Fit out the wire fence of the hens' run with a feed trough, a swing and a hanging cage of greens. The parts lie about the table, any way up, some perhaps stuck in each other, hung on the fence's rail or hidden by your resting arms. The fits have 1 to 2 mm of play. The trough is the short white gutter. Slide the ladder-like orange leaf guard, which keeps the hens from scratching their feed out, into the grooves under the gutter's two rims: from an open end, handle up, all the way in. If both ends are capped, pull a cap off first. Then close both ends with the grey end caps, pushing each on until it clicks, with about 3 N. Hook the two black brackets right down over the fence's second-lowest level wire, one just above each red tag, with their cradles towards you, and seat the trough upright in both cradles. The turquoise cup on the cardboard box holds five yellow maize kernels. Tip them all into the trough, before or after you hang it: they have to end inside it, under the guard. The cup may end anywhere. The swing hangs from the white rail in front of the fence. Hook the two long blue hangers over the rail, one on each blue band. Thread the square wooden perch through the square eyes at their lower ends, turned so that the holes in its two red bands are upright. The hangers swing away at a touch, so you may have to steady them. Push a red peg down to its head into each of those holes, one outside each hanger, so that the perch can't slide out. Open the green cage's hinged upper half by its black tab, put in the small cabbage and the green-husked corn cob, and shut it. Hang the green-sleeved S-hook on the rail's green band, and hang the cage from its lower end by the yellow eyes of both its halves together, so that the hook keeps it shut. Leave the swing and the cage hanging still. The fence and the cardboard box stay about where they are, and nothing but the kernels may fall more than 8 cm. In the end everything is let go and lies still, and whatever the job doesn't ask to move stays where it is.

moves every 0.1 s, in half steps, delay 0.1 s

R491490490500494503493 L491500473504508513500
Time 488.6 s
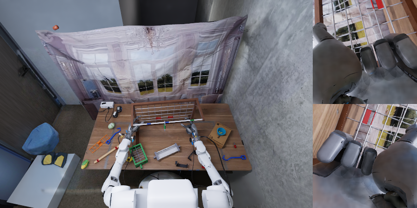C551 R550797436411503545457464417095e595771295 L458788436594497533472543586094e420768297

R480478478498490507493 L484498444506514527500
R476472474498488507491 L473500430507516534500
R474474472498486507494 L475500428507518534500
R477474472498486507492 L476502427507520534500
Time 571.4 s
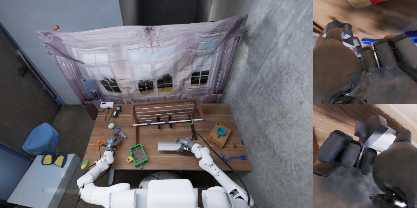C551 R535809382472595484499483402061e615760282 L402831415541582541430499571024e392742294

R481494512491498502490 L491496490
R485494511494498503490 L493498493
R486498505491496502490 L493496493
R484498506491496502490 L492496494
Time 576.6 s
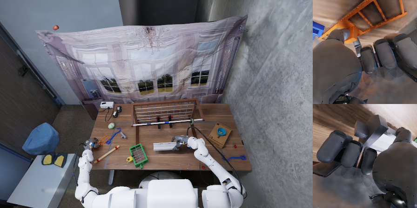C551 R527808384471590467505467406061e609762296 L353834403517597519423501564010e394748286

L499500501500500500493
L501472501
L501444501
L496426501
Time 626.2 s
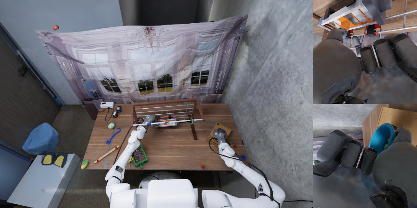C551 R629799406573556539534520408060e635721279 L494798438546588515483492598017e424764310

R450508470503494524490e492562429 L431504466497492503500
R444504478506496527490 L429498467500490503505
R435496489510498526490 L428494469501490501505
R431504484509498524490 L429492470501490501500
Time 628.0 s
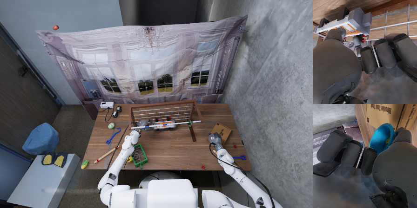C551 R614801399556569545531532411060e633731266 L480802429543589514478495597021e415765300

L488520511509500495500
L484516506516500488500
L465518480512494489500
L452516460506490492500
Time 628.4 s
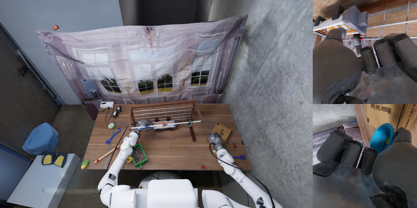C551 R614801399557569545531532411060e633731266 L477804430547586521477489597021e415765298

L450508446503486494500
L447504443499484496500
L466504458497490497500
L460504463499486499496
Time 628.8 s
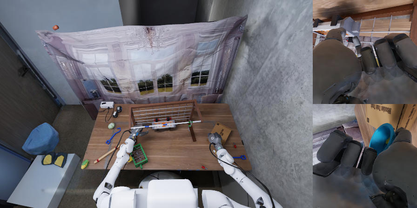C551 R614801399557569545531532411060e633731266 L468805421548583527468489594021e411766285

L449502460499480496500
L460506466497484497500
L456514476497482497500
L443514485497474494500
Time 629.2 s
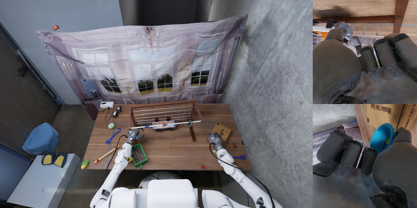C551 R614801399557569545531532411060e633731266 L459806415547583531457491590020e410767276

L455514490496480496500
L460518504497480497495
L448520521499476496495
L461520517499482496500
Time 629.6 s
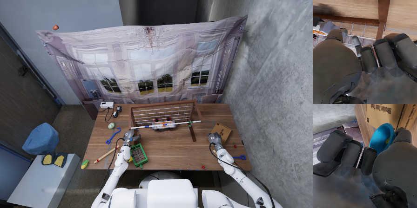C551 R614801399557569545531532411060e633731266 L449809415543582537443494582015e412768272

L465520527499484496500
L459522541499482496500
L468518533499486496500
L473518539500488497500
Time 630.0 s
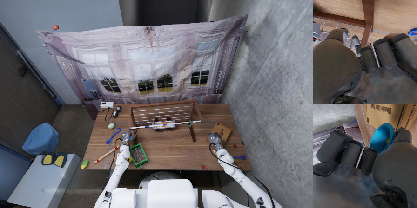C551 R614801399557569545531532411060e633731266 L441814420541582540433496574014e416770275

L468524548500486497500
L476518539500488497500
L480516540500490497500
L478520542500490497500
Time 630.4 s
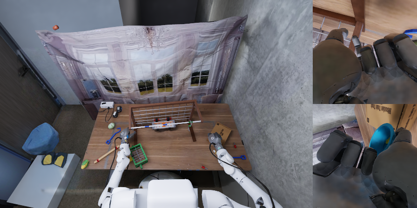C551 R614801399557569545531532411060e633731266 L435818427538581543427498568014e419772281

L481518542500492497500
L492508527
L493504522499496499496
L492508524
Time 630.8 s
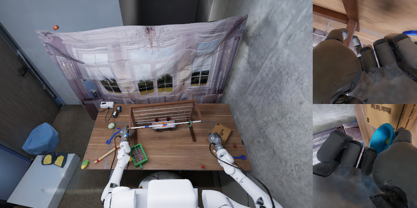C551 R614801399557569545531532411060e633731266 L431821433537581545424499565013e422772288

L495508524501496499500
L496506520
L499506517
L498504515500498500500
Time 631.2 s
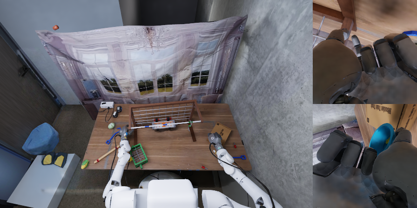C551 R614801399557569545531532411060e633731266 L429823437537581546422500563010e423772291

L496502517
L498504515499498499500
L498502513
L502500509
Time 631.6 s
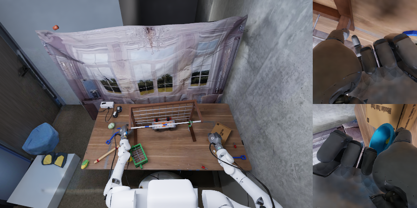C551 R614801399557569545531532411060e633731266 L428824439536581546421500562010e424771294

L506500503
L507500502
L506500500
L506500500
L504500502
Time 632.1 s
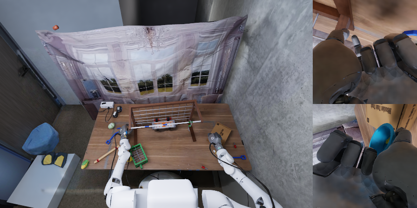C551 R614801399557569545531532411060e633731266 L428824440536581545421500562010e424771295

hold
hold
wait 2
L507500507
L515500516
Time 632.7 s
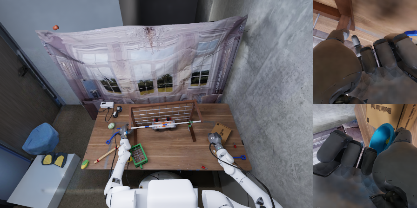C551 R614801399557569545531532411060e633731266 L428824440536581545421501562010e424771296

L519500521503498500500
L516498520
L513500518
L508498514
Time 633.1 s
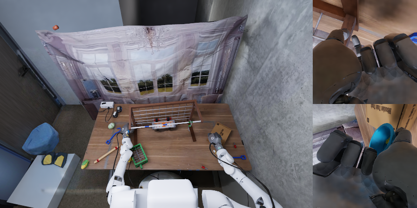C551 R614801399557569545531532411060e633731266 L432825443536581546421500561010e427771299

L504498513
L505498512
L508498512
L509498513
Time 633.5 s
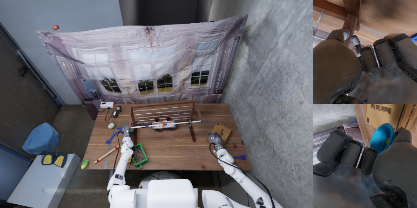C551 R614801399557569545531532411060e633731266 L432824445536581547421500561010e428771301

L512498513
L515498513
L515498513
L518498513
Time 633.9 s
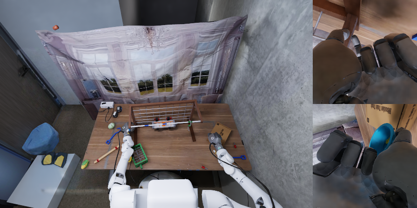C551 R614801399557569545531532411060e633731266 L432824448535581547420500560010e429770303

L519498512
L521498514
L522498512
L523498514
